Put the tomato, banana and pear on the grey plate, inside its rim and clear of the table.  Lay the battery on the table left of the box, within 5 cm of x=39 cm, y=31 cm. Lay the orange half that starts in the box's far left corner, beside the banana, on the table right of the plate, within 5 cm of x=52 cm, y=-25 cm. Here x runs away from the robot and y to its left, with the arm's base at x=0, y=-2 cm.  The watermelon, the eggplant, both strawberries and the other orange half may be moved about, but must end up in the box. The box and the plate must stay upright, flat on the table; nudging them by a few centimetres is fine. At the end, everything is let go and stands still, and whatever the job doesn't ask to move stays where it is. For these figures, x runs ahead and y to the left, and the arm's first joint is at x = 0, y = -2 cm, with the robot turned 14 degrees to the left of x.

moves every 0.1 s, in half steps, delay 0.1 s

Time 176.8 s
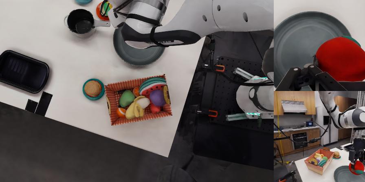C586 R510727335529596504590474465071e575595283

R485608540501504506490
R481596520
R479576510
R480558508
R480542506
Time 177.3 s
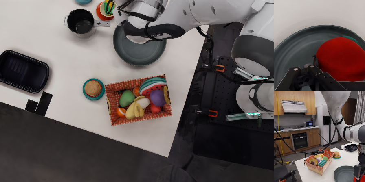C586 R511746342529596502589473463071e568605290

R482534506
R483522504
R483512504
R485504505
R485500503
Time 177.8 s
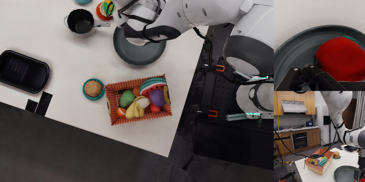C586 R511751342529596502589473463071e565608291

R485500503
R487500503
R489500502
R494500501
R498502500
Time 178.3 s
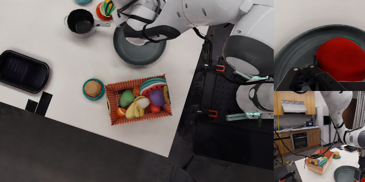C586 R509751342527596503590476463071e565608291

hold
hold
hold
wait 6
R502498498500500498518
R502496498500500498518
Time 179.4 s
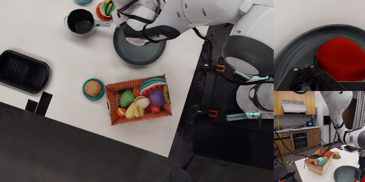C586 R509751342527596503590476463070e565608291

R500492498500500498518
R498486500500500498512
R496466499
R494446499
R493410494500502500500
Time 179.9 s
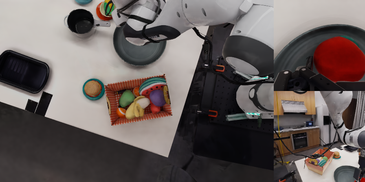C586 R509751343526596503590477463089e566607291

R492382490
R492354461499512504500
R493340431500520508500
R498364381500524510500
R506394342500526510500
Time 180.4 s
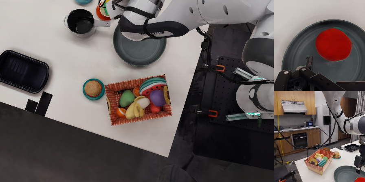C586 R504732340522597503588481457089e572599286

R515434315500526510500
R521464306500526510500
R520480310501526513500
R518486316503528515500
R518486320502528517500
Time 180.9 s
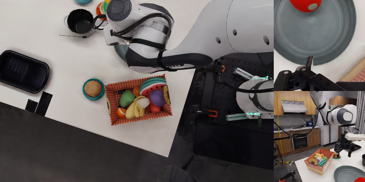C586 R502723303514599500580488441089e583587273

R515484321502528517500
R515482329502528517500
R514482335503526515500
R513482357503524513500
R510484379502520511500
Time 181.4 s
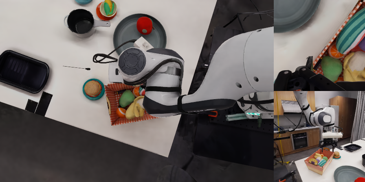C586 R502723272505600499570496429089e589582265

R508484408502514509500
R508486428503510507500
R508486457501506504500
R507486479
R505486495
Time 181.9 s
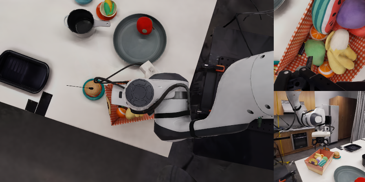C586 R502722256501600499564499423089e591581260

R506488501
R506488501
R506488501
R506488501
R504492501
R504494501
